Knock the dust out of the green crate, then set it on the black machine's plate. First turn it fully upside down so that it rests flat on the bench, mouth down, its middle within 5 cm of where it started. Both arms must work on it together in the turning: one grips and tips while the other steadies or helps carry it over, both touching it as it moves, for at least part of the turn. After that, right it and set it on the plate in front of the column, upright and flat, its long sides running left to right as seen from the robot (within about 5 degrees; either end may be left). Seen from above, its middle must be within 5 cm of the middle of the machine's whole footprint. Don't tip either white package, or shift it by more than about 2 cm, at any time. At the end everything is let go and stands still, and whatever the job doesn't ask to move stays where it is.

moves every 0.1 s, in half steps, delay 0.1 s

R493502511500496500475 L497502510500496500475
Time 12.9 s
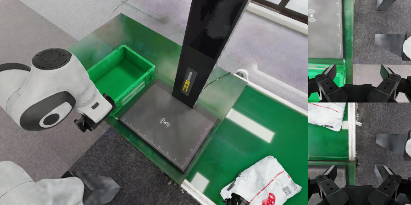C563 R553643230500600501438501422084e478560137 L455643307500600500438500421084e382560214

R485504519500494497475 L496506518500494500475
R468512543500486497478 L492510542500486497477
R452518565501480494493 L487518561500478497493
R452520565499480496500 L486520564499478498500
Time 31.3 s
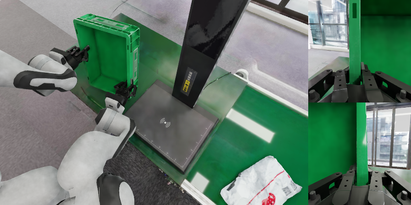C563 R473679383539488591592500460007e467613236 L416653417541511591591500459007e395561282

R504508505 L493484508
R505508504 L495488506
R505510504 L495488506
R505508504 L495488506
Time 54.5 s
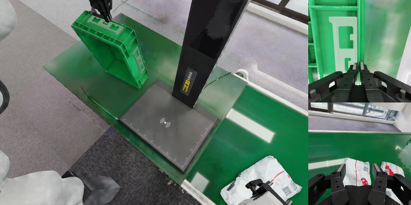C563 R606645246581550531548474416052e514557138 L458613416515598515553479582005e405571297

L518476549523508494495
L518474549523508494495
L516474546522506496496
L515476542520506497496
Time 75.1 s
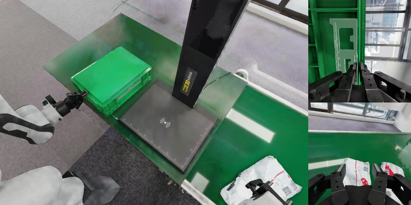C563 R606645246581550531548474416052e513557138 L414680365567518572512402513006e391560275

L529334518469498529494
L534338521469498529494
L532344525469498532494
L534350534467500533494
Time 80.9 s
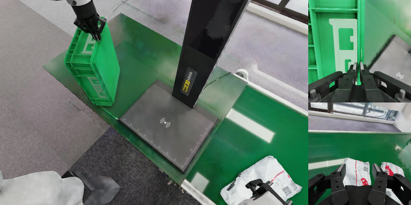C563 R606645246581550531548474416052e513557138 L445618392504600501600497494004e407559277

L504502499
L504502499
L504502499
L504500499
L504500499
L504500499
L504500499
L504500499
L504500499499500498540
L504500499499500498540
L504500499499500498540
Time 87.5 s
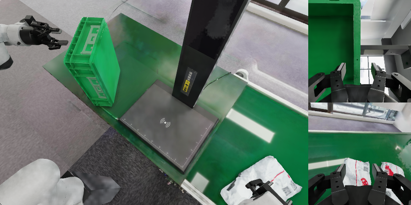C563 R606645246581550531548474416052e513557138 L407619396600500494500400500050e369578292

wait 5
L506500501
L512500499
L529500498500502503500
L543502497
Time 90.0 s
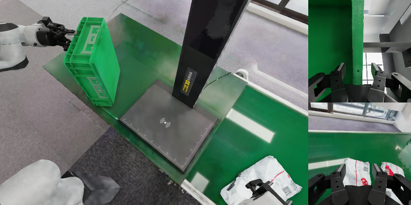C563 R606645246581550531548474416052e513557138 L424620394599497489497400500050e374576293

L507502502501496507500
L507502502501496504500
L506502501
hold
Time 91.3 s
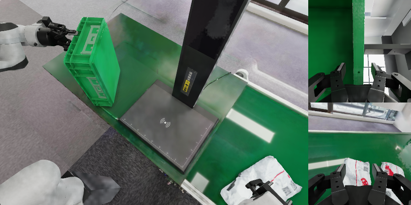C563 R606645246581550531548474416052e513557138 L424620395600500491500400500048e375574292

L500500500500500500460
L500500500500500500467
L500498500500502500483
L500498500500502500484
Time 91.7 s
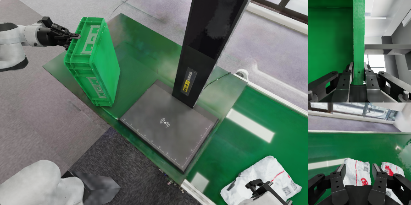C563 R606645246581550531548474416052e513557138 L424620395600500491500400500017e375574292

L500498500500502500484
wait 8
L500490500
L500480500
L511460494500506500490
L519440488501510502490
L545422473501522504490
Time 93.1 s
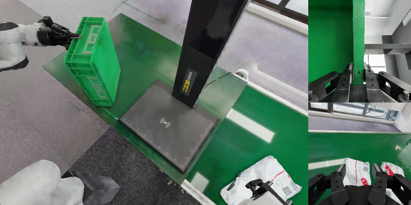C563 R606645246581550531548474416052e513557138 L426618394599500489500400499017e377574292

L569408459500530510490
L583412450500536513490
L588422447500536513490
L583432448501534512490
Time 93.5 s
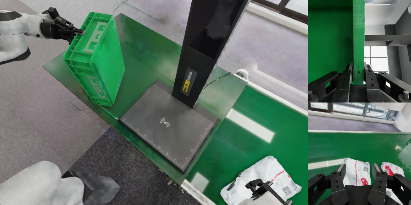C563 R606645246581550531548474416052e513557138 L437610389596505473504400497017e380573293

L556450461501524507490
L552458462501522507490
L552460459500520510490
L560458453501524512490
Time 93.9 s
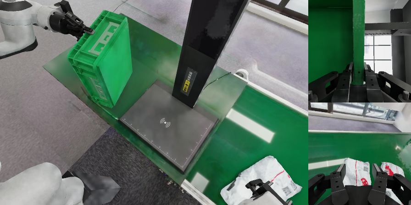C563 R606645246581550531548474416052e513557138 L447606383591509461508400495017e385572294

L550460461500518510490
L557462456503516510490
L560466453503514510490
L567470446504514512490
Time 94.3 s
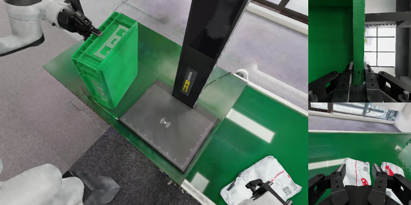C563 R606645246581550531548474416052e513557138 L458603377586514451511401491017e389571294

L554472453503510510490
L558478447503508510490
L561482442503506513490
L568488437504506515490
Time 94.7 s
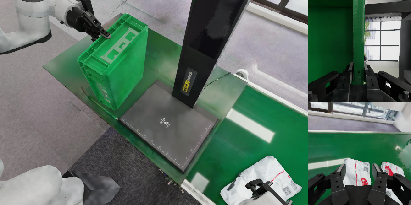C563 R606645246581550531548474416052e513557138 L466601371582517445513401489017e393569292

L558490447505504514490
L563492448505502514490
L566494448508502514490
L573498443509502515490
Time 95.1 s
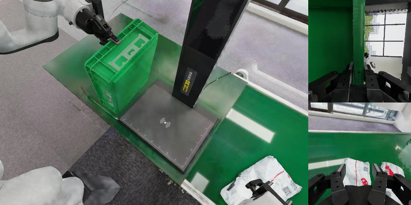C563 R606645246581550531548474416052e513557138 L477601362577522441517403486017e398565289

L556498454507500512490
L560504453508500514490
L560510453511498517490
L561514455511498517490
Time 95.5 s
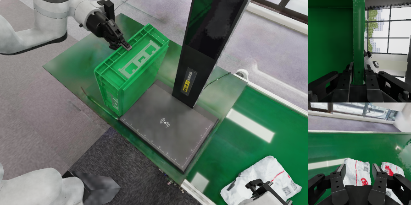C563 R606645246581550531548474416052e513557138 L486602356574527439520404482017e401563286

L567522453515496519490
L570530450516494521490
L556528459515494519490
L554532458516494521490
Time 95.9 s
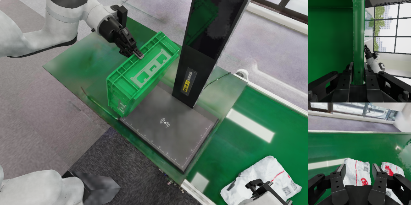C563 R606645246581550531548474416052e513557138 L497607350571535439527406477016e406561282

L552536457517494522490
L539528469515492519490
L543530464516492521490
L548530460518492524490
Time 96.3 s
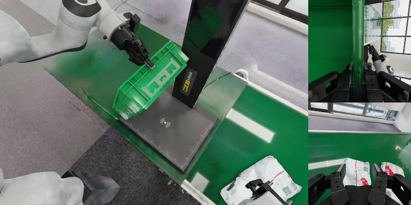C563 R606645246581550531548474416052e513557138 L506612343568544441533410471016e410559277

L540528464517492522490
L545536457521492524490
L548544455522492526490
L548546455522492526490
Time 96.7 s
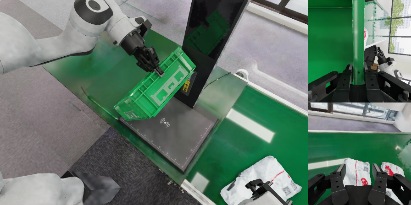C563 R606645246581550531548474416052e513557138 L515616337564554445542416465016e413557272

L550554451524494527490
L550558451524494527490
L548560455524494527490
L545566457524492527490
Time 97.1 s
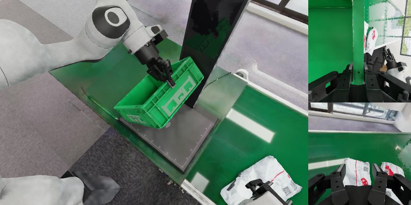C563 R606645246581550531548474416052e513557138 L524621329558564450549423459016e416556268

L544570458524492527490
L542572460525492526490
L540576461527494528490
L537580463525494529490
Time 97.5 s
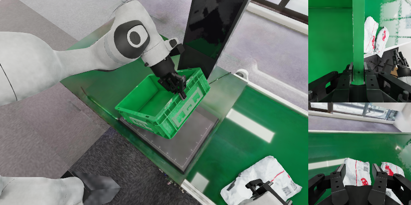C563 R606645246581550531548474416052e513557138 L535630320549576458558435451016e420556265

L538582468525494529490
L522564486519494521490
L521568488518492519490
L524570492519492521490
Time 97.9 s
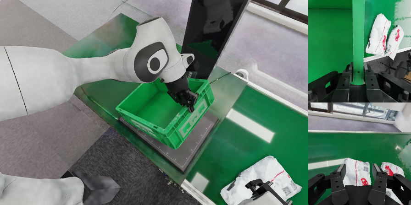C563 R606645246581550531548474416052e513557138 L541638313541584464564446446016e423557266

L530580487520492522490
L535590483522492526490
L535594486522492526490
L531592488520494525490
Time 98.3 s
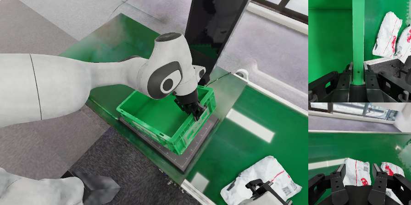C563 R606645246581550531548474416052e513557138 L547647308533590472569457442016e426559269

L528594493520494525490
L528598496520494525490
L522590503519492521490
L519592505519492521490
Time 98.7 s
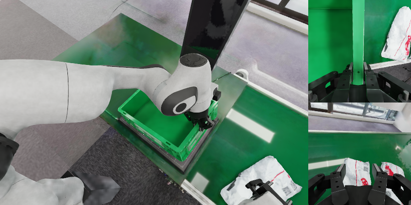C563 R606645246581550531548474416052e513557138 L554659302522596481573471438016e433563273

L519594508520492522490
L511580514518492519490
L509578515516492518490
L508572517515494516490
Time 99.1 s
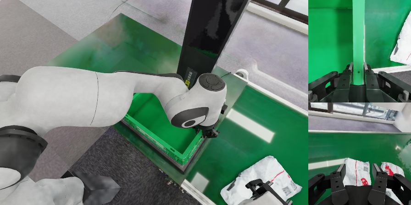C563 R606645246581550531548474416052e513557138 L558671299513599489575483436016e442568276

L502560519514494515490
L499556518514494515490
L495552519513494513490
L494548522511494511490
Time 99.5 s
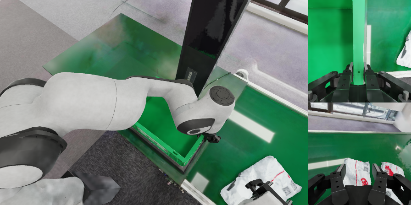C563 R606645246581550531548474416052e513557138 L560677298508599493576490436017e446571277

L492540522510494510490
L490534523507494509490
L488532524507494509490
L488532524507494509490
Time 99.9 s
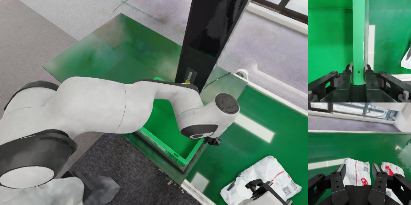C563 R606645246581550531548474416052e513557138 L561681297504600496576494436017e450574277

L488530524509494508490
L488528524508494507490
L487526525508494507490
L487522525506494505490
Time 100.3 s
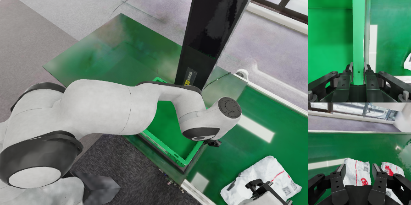C563 R606645246581550531548474416052e513557138 L561684297502600498577497436017e452575277

L485518527506494505490
L485514527505496504490
L485514527505496504490
L485512527505496504490
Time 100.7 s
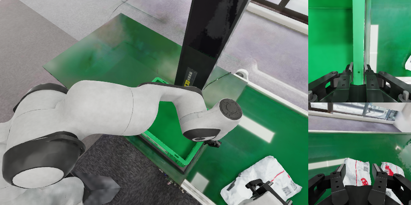C563 R606645246581550531548474416052e513557138 L561684297501600498577498436017e452576277

L485512527505496504490
L487510523504496502490
L491506517
L493502513
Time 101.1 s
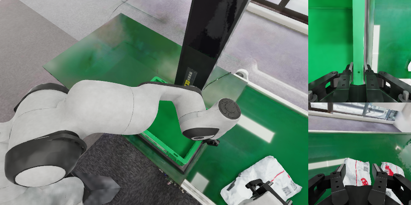C563 R606645246581550531548474416052e513557138 L560686299500600499578500437017e452576277

L496500508
L497496502
L499496498
L500496497
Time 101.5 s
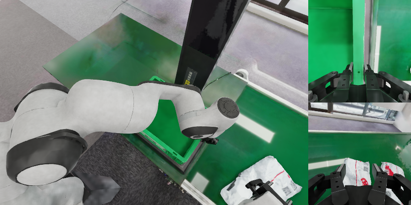C563 R606645246581550531548474416052e513557138 L560686301500600500578500438017e452576278

L499496496
L499496496
L499496496
L499496496
L500496497
L500496497
L500496497
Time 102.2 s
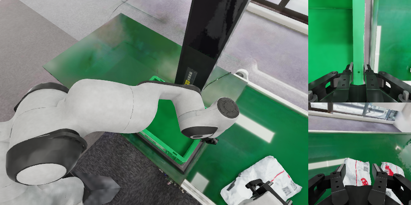C563 R606645246581550531548474416052e513557138 L560686300500600500578500438016e452576278

L500496497500500500539
L500496497500500500539
L500496497500500500539
L499498496500500500527
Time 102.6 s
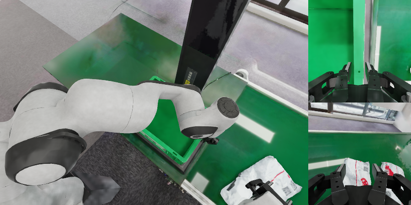C563 R606645246581550531548474416052e513557138 L560685301500600500578500438046e452576278

L499506496498500501515
L499510493
L501510494
L503508498
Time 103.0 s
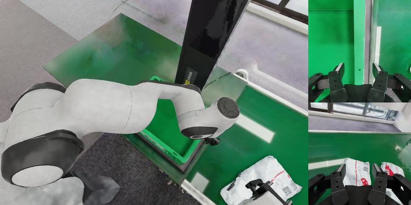C563 R606645246581550531548474416052e513557138 L559685300500600501578500437055e451575277

L506506498
L507504499
L507504499
L507504499
L507504499
L507502499
L507500499
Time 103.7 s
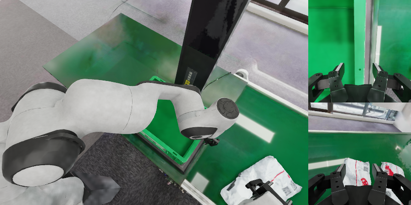C563 R606645246581550531548474416052e513557138 L559686300500600500578500438055e452576277

L507492499
L504482499
L500462497
L496444495
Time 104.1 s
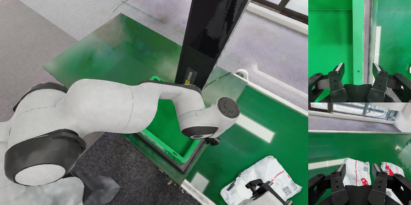C563 R606645246581550531548474416052e513557138 L560685301501600500578500438055e452576277

L490422490
L482402486
L474398482
L468402479
